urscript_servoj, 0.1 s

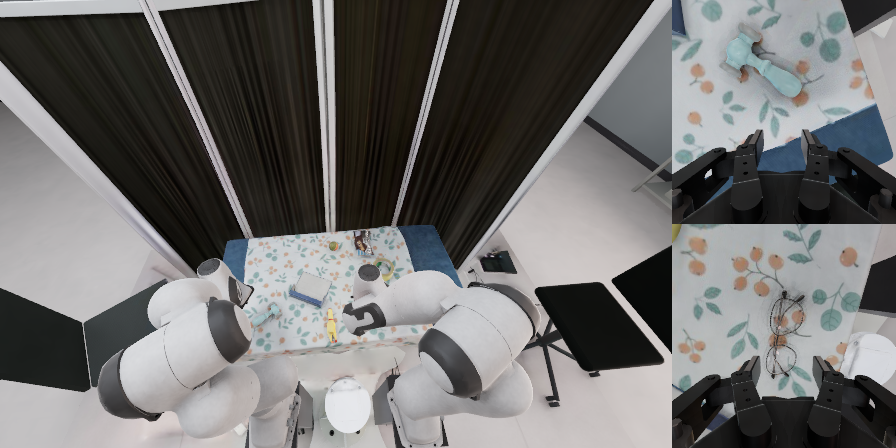R joints 19 -8 11 -168 7 160 55, 292 -86 91, 0 1 -100, -97 -24 0, 54. L joints 17 -11 11 -164 4 153 92, 318 409 117, 0 0 -100, -92 39 0, 40. Camera -95 15 1133, 64 -1 -77, -3 -100 -2
servoj([0.3391, -0.1470, 0.1966, -2.9356, 0.1148, 2.7956, 0.9673]) # right
rq_move(92) # right
servoj([0.2946, -0.1931, 0.1855, -2.8677, 0.0742, 2.6759, 1.6011]) # left
rq_move(136) # left

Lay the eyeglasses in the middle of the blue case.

servoj([0.2961, -0.0645, 0.2137, -2.9119, 0.0467, 2.8468, 1.1005]) # right
servoj([0.2878, -0.1816, 0.1878, -2.8614, 0.0797, 2.6765, 1.5958]) # left
